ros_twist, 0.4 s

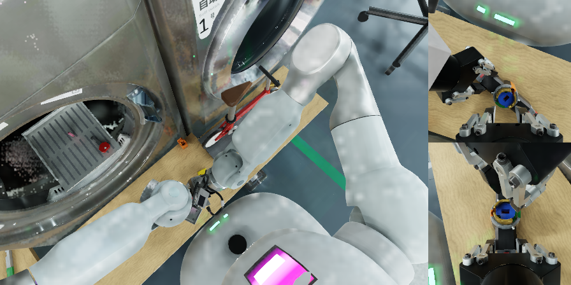R 329 37 260, 16 47 -87, 95 -31 0, 36. L 343 77 336, 15 7 -99, -39 92 0, 36. Camera 203 13 1180, 23 -20 -95, -66 -75 0

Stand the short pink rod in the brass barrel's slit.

right_twist: {linear: {x: 0.000, y: 0.000, z: 0.000}, angular: {x: 0.00, y: 0.00, z: 0.00}}
right_gripper: {position: 0.020}
left_twist: {linear: {x: 0.119, y: 0.045, z: 0.053}, angular: {x: 0.03, y: -0.23, z: -0.23}}
left_gripper: {position: 0.024}
